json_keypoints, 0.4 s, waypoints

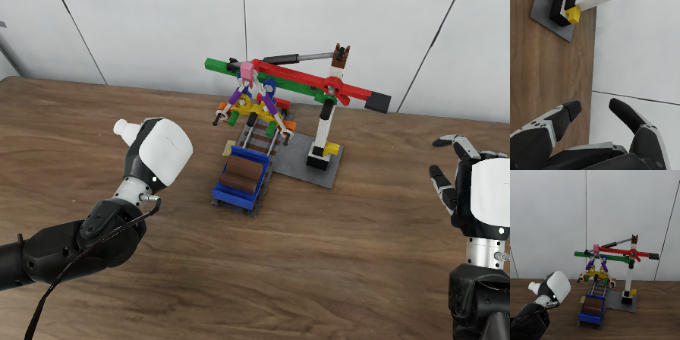R 528 -302 188, 75 27 -60, 61 6 79, 30, tips -9 130 178, -6 181 173, -12 129 110, -34 125 105, -51 127 109. L 534 199 119, 43 58 -69, 74 -67 -9, 48, tips 55 122 171, 51 191 164, 41 132 105, 62 128 97, 78 128 96. Camera 170 -50 759, 46 6 -88, 12 -99 -1
{"right": {"points": [437.8, -333.7, 260.3, 513.0, -303.1, 168.5, 543.5, -300.0, 208.2], "thumb": [-9.2, 129.7, 178.5], "index": [-6.1, 180.8, 172.7], "middle": [-12.2, 129.0, 110.3], "ring": [-34.1, 125.1, 105.0], "little": [-50.8, 126.9, 108.9]}, "left": {"points": [481.5, 129.7, 202.3, 558.8, 176.4, 116.4, 508.5, 221.6, 122.5], "thumb": [55.4, 121.8, 171.1], "index": [51.3, 191.1, 164.1], "middle": [40.7, 131.8, 105.3], "ring": [62.2, 128.3, 97.1], "little": [77.8, 127.9, 95.8]}}

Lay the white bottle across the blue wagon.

{"right": {"points": [437.7, -333.7, 260.1, 512.1, -303.1, 167.2, 544.5, -300.0, 209.4], "thumb": [-9.1, 130.0, 178.4], "index": [-6.0, 179.9, 172.5]}, "left": {"points": [476.9, -29.8, 217.0, 529.2, 39.6, 133.6, 511.8, 50.4, 134.3], "thumb": [55.4, 121.6, 171.1], "index": [51.3, 191.2, 164.1]}}
